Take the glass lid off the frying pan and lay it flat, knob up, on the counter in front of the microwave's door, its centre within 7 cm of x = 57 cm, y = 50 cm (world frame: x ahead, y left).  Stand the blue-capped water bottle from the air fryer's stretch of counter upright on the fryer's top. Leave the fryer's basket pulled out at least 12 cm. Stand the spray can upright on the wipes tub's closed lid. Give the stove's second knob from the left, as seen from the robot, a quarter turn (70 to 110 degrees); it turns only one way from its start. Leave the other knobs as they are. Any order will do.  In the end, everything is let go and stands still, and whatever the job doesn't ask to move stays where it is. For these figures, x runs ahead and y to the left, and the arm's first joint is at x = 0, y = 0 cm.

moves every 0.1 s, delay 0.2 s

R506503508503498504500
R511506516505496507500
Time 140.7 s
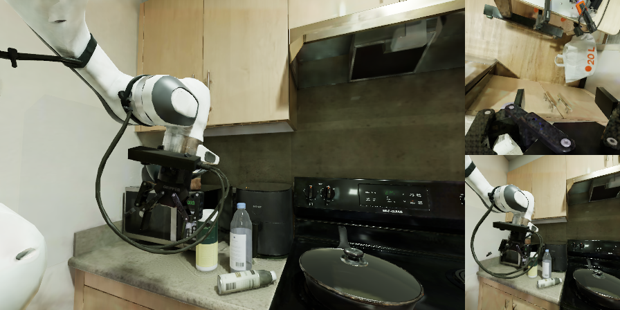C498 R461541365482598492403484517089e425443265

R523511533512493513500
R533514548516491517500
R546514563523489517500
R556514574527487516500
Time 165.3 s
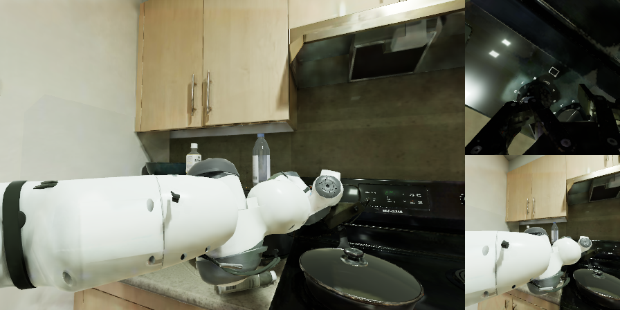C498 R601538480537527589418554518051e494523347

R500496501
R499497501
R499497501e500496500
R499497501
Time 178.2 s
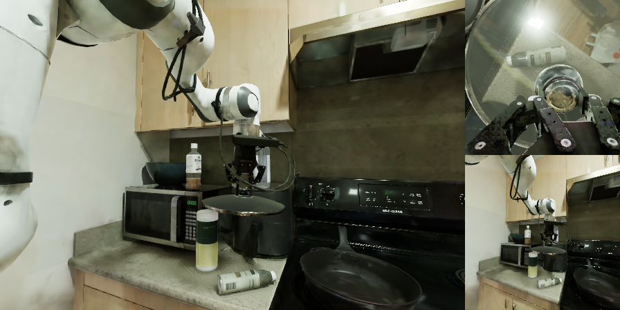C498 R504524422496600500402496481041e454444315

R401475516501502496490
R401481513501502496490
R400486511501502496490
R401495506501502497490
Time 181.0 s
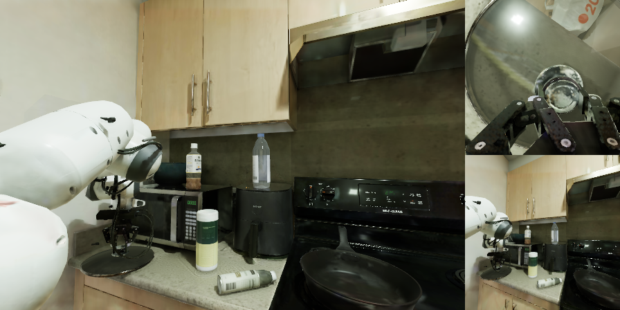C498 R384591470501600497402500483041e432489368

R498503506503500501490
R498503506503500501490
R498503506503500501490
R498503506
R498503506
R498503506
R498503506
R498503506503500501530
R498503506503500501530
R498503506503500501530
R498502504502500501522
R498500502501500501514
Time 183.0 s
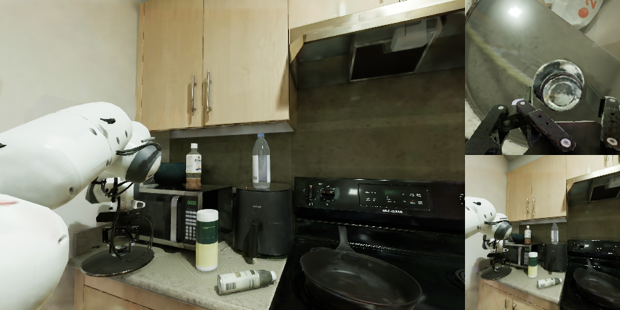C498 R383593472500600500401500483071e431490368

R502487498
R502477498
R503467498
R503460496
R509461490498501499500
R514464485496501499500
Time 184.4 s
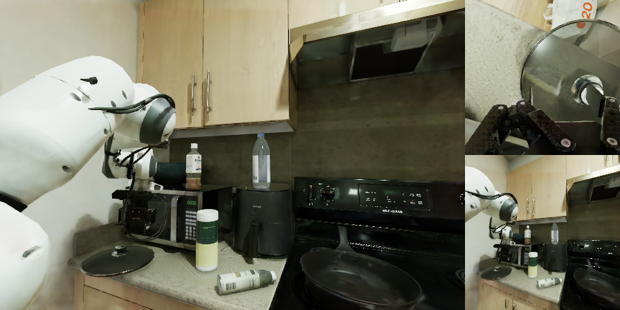C498 R406571460496600493400496499071e443469355

R574476433492513499500
R574477435492513499500
R576479440492515500500
R576481445492517500500
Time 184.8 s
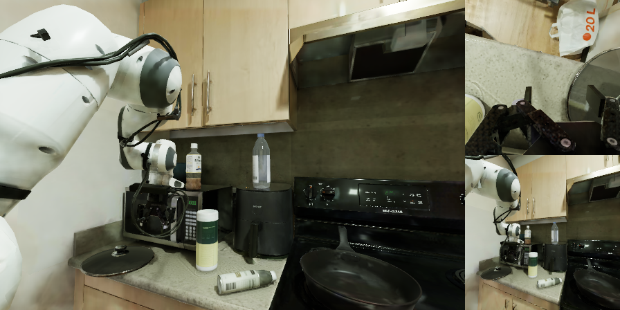C498 R429565442492599486402495517071e449456341

R577484453492519501500
R578487460492521502500
R579491469493525503500
R580495477493527504500
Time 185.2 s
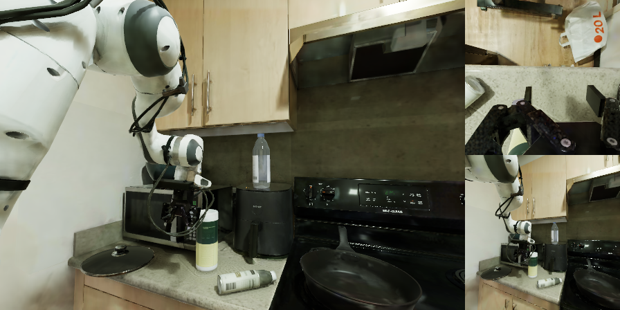C498 R455561427488597480408496538071e452450330

R580500488493531505500
R580503499493534505500
R579509512494537506504e544533525
R578515521494538507500e548542531
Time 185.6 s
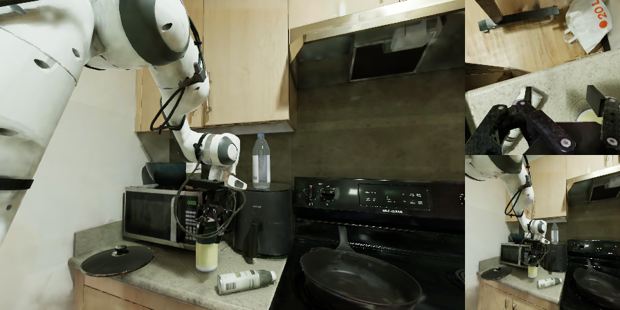C498 R483561417479596480424497565071e458450327

R568517527495535507500
R559518530495530506500
R540515530495522505500
R527511527496516504500
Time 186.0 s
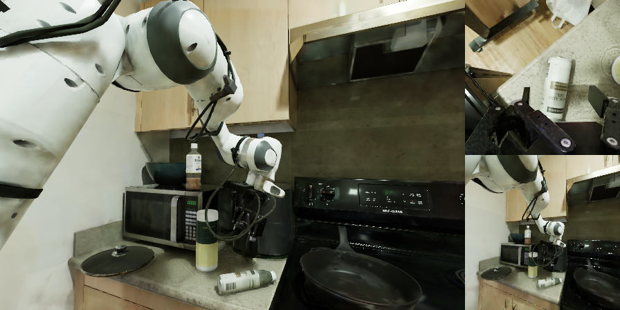C498 R508564418468594488455496589075e469457331

R513506521497509504500
R505502515497504503500
R500500510497502503500
R498499508498500502500
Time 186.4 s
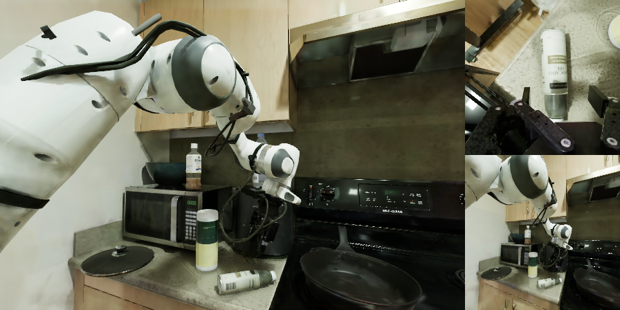C498 R517568423464593492471497596075e475465336

R497499507
R496500507498499502500
R497500507
R499501507
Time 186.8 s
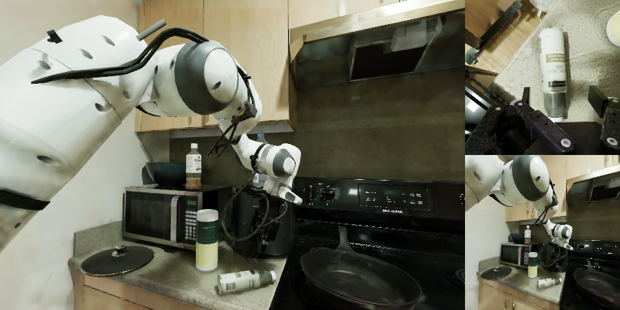C498 R518567424463593492473498596075e476466337

R501500504
R502500501
R502499499
R502499498
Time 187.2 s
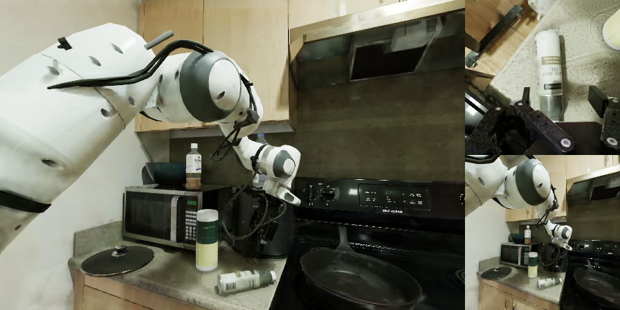C498 R517568426462592491472498596075e477468338

R501499498
R500500498
R500500498
R499500498
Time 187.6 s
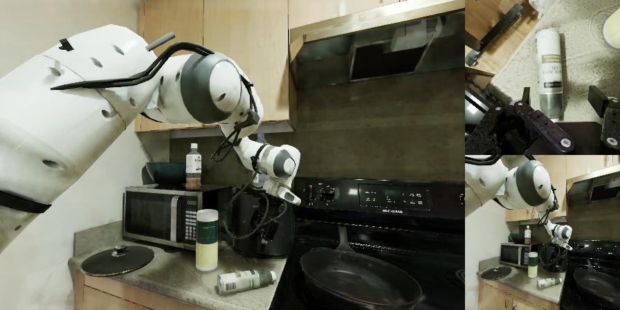C498 R517568426462592491472498596075e478469338

hold
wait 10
R498507500499499501500
R496516500498497502500
R491530499498496503500
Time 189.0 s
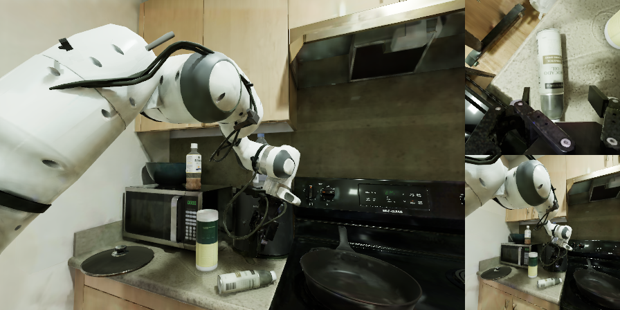C498 R517568426462592490472499596075e478469338

R487543499498496503500
R484552498499496502500
R483556499501497501500
R482555499
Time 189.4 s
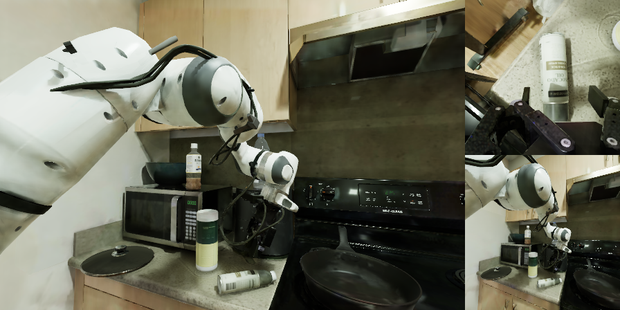C498 R513574424460591487470501595075e478470339

R482552498
R486542500
R489533501
R495521503
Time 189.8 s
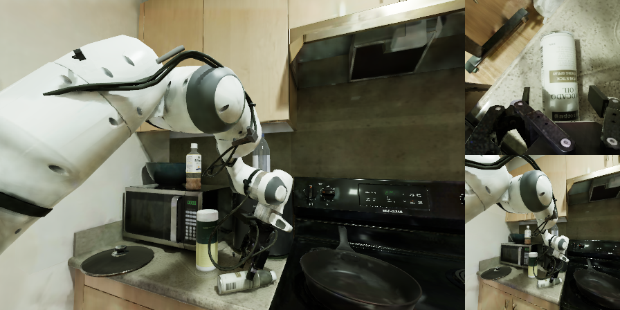C498 R507589422460590486470501595075e479472340

R499512504
R502507506
R503506506
R503506506
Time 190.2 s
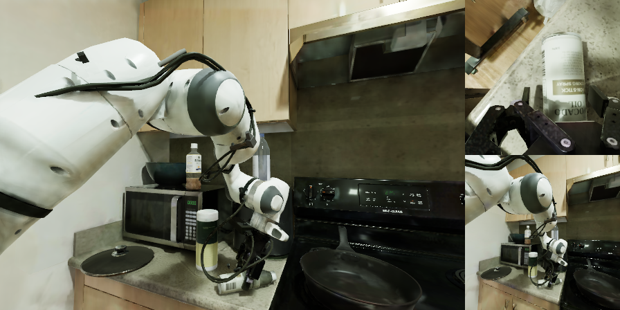C498 R505595421460590486470501595075e479473341

R503506506
R502505505
R502505504
R502504503
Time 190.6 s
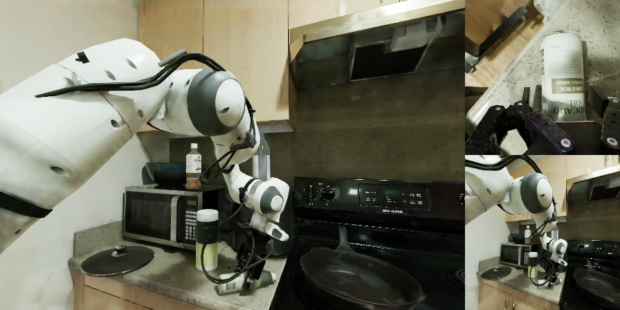C498 R505595421460591487469500595075e479473341

R503502503
R503501502
R502499502
hold
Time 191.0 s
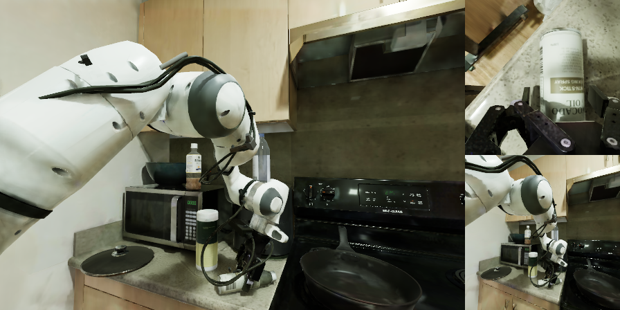C498 R505596422460591487468499595075e479474342

hold
hold
R498499499
R498499499
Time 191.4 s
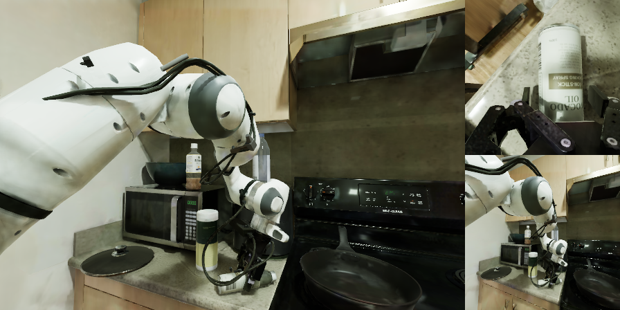C498 R506596423461591487468499595075e479474342

R498499499
R498499499
R499499499
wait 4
R500500500500500500460
R500500500500500500460
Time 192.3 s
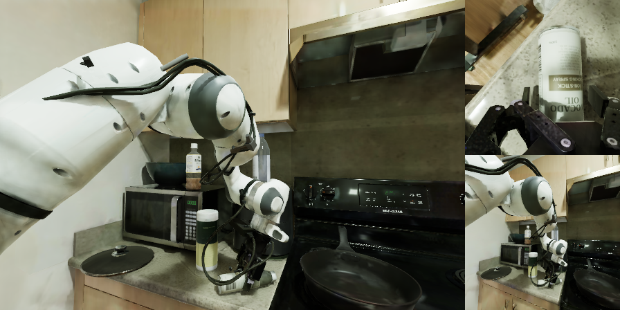C498 R506596422460591487468499595075e479474342

R500500500500500500460
R500500500500500500460
R500500500500500500460
R500500500500500500460
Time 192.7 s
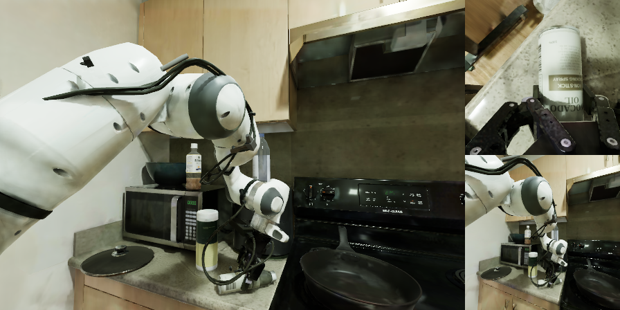C498 R506596422460591487468499595053e479474342

R500500500500500500460
R500500500500500500460
hold
hold
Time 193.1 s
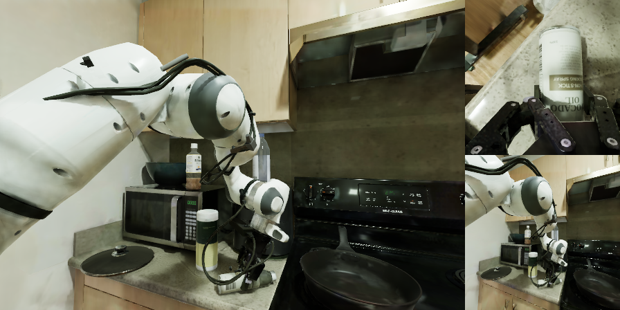C498 R506596422460591487468499595051e479474342

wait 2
R498491501
R495481502
R492464504500500499490
R488448505500500498490
R486428507504498488490
R485415507507497480490
R485411504511494469490
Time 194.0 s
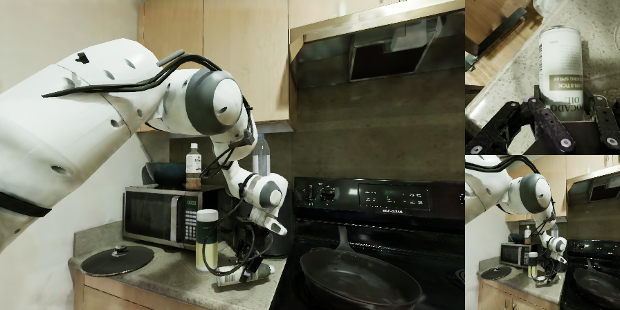C498 R504589425461591487467499594051e476471341

R486414499513493462490
R485420495514493458490
R485426493514493457490
R484427494514493456490
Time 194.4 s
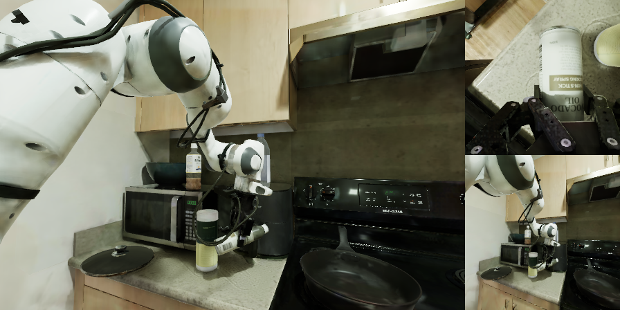C498 R502564432487599496460498592051e463456333

R483427498515494456490
R479426505516494457490
R474425512517495458490
R467433525520493461490
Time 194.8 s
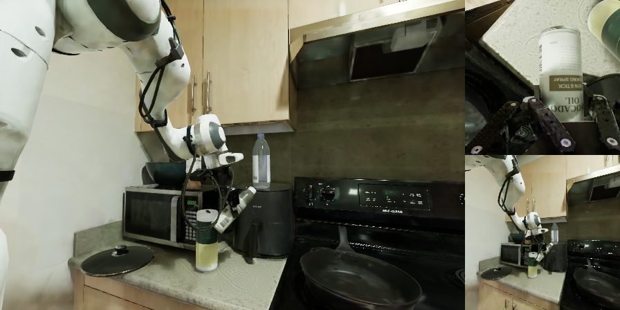C498 R499542435532594509455506589051e446444320

R461441536522491464490
R458457544524488470490
R458470548524486476490
R463485543521486482490
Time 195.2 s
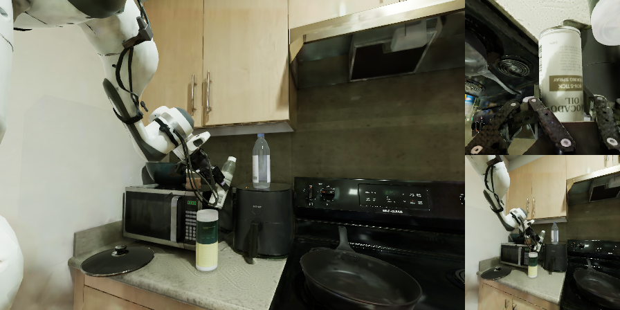C498 R490521444566570528453509588051e437441313

R468497539517487486490
R476510529512490491490
R481517521508492495490
R487519513505494498490
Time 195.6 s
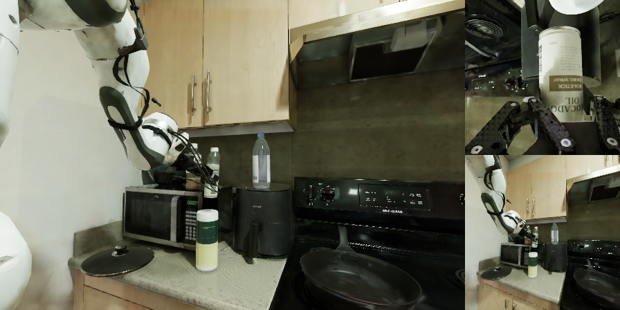C498 R481514456574547547445503584051e436441315

R489518508503496499490
R490517506502496499490
R490517504501496499490
R490516503501497499490
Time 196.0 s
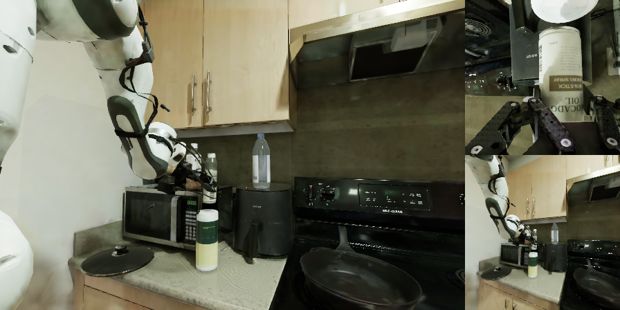C498 R480520460574543552443500582051e438443319

R490517502501497499490
R490512501501497499490
R490507501501497499490
R491503500501497498490
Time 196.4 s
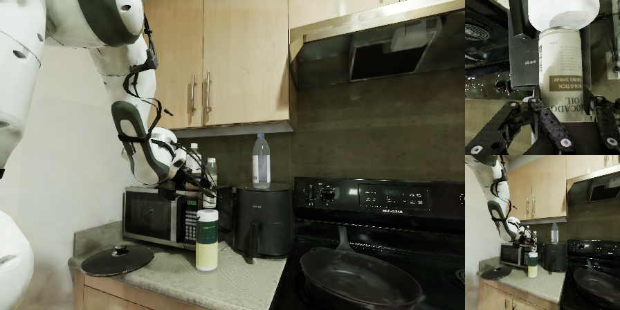C498 R480525460574543552442500582051e439444322

R491500500501497498490
R490500500501497498490
R490501500501497499490
R492501499
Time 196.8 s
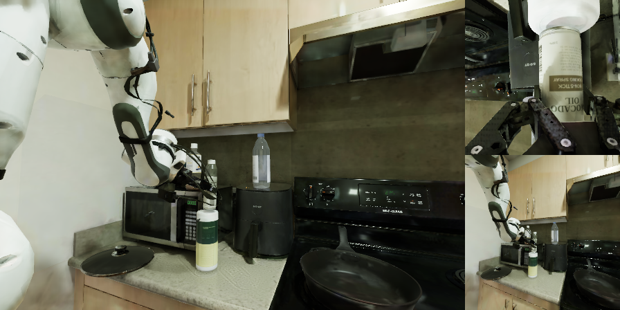C498 R480526461574543552442500582051e439444322

R495501498
R499500498
R501498498
R502498498
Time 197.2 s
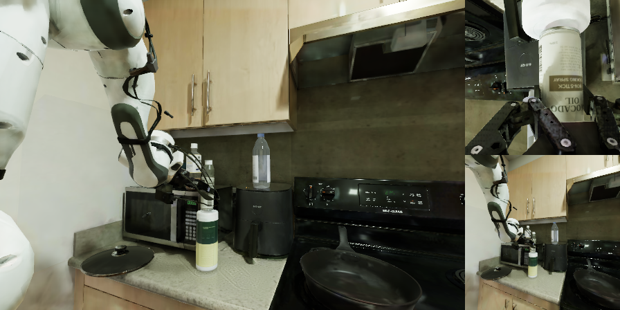C498 R477526461573542554440500580051e439444323

R502498498
R501498498
R500498499
R499498499
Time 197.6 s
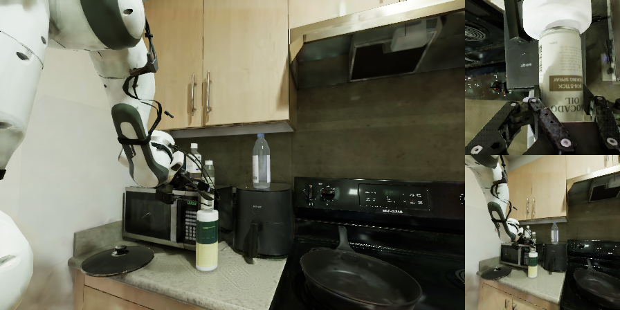C498 R477526461573542554440500580051e439444322

hold
hold
hold
hold
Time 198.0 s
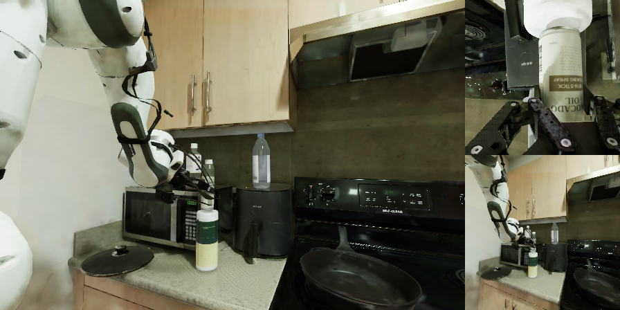C498 R477526461573542554440500580051e439444322

hold
R500505501
R500508501
R500511501
R500512502
R500510503
R500508504
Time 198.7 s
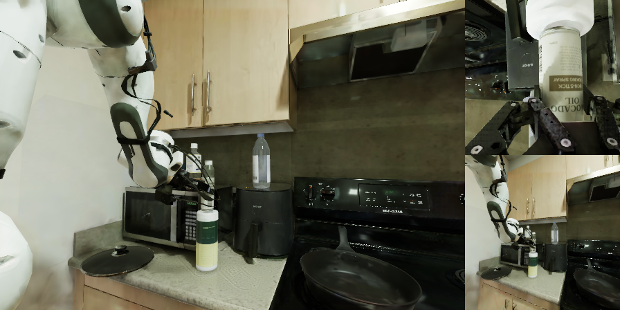C498 R477527460573542554440500580051e439444322

R500506505500500500538
R500505505500500500538
R500505505500500500538
R500505505500500500531
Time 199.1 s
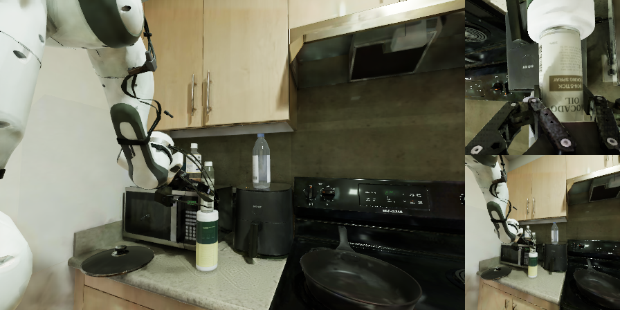C498 R477528459573542554440500580055e439444322

R501504505500500500522
R501502504500500500514
R500500503500500500505
R500499501
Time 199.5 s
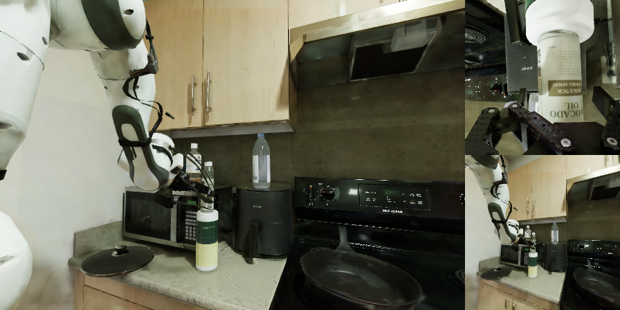C498 R477529460573542555440500580086e439444323

hold
hold
hold
hold
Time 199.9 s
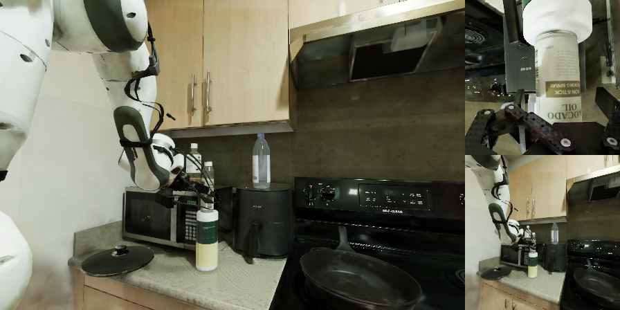C498 R477529461573542555440500580089e439444323

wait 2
R493495493
R485491488
R473483478
R463477467
R462475461
R466475459
R481481459495502500500
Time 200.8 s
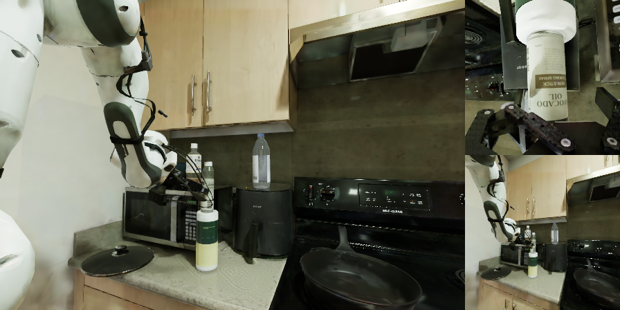C498 R470526459572542556439498579089e437443320

R494487460492502501500
R513494460487502503495
R526500460483501504495
R545506458477501507493
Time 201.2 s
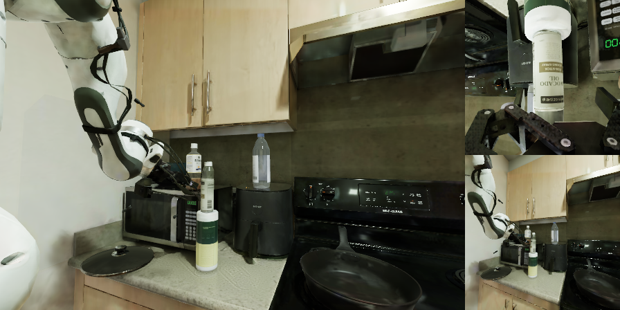C498 R463520450572544553440501580089e431440311

R559510457473500509500
R568514463472498511494
R570518470472496512500
R568525487476492514492
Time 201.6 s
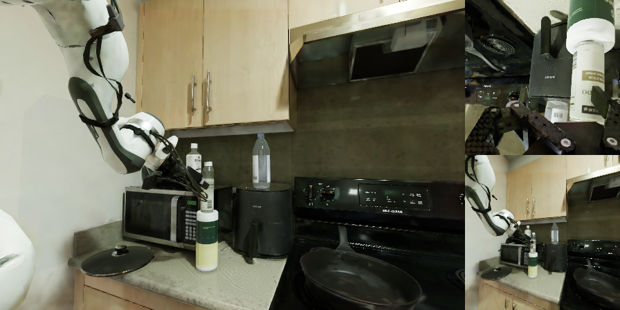C498 R476522439571559538442517580081e431439306

R564530504480488516500
R560538528486483519493
R558545545490480521500
R553548558496479521494
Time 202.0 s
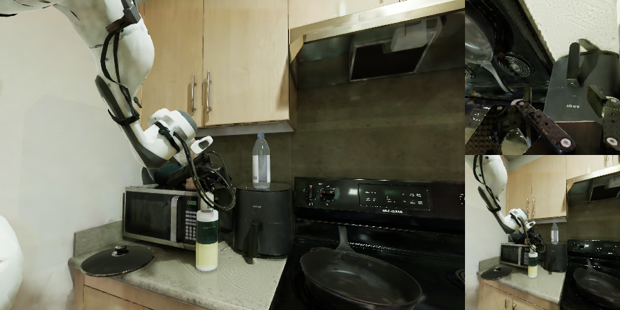C498 R497529433560576525434529570073e437440308

R548547566500478521500
R540542566503480518494
R533536563505482516500
R523525553505486513500
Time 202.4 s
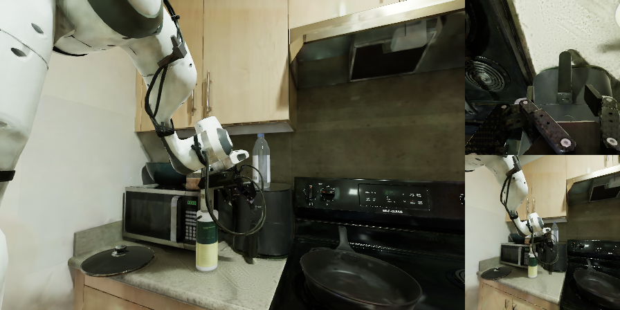C498 R512543445536589529417517553066e450446322

R516516543505489510500
R510506530504493506500
R506500519503496504500
R503497511502498503500
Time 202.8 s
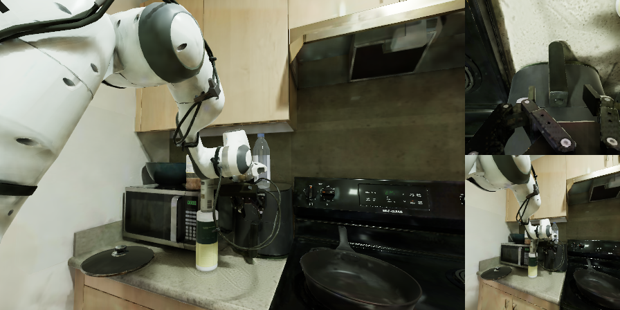C498 R519552458521591535409505541063e462455332

R501496506
R501496503e498500502
R501497502
R502498501
